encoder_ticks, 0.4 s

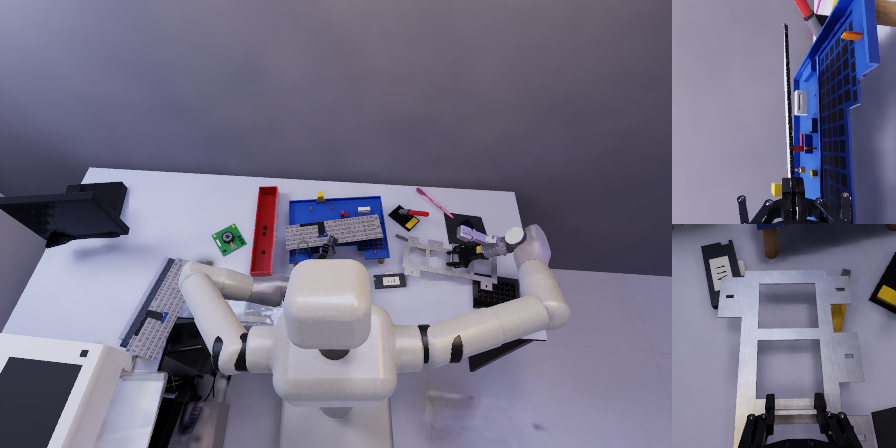R joints 73 73 -107 -60 49 -23 68, 380 -435 74, 15 63 -76, 97 -23 0, 38. L joints -64 35 119 -113 -13 49 51, 429 -12 132, 87 -49 -11, -16 -5 -99, 4. Camera -182 1 1288, 51 -1 -86, -3 -100 0
2882,2877,834,1367,2610,1790,2821,38,1315,2450,3401,766,1902,2602,2626,4

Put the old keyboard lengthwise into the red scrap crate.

2882,2878,834,1365,2610,1790,2821,0,1339,2591,3199,614,1665,2610,2602,0
